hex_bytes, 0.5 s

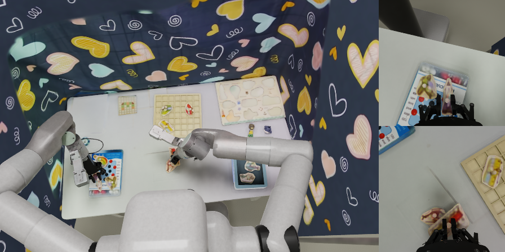R -82 1146 319, -35 92 15, 48 4 87, 9. L -393 1146 225, 18 87 -46, -93 -1 -38, 19. Camera 1206, -2 93 36, 100 2 0

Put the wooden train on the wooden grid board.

8A1AEC77C9317D548AFFF90128F7428427587A3BD5
